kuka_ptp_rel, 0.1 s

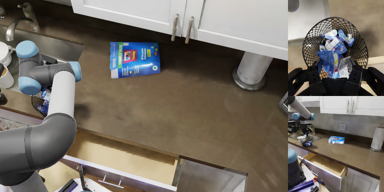R joints -139 -78 104 -116 -90 33, 318 459 161, 0 0 -100, 15 -99 0, 54. Camera -84 -296 1371, 43 27 -86, 53 -85 0

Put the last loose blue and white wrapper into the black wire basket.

PTP_REL {A1 -0.02, A2 0.29, A3 0.35, A4 -0.64, A5 -0.01, A6 -0.03}
GRIP(37.6)
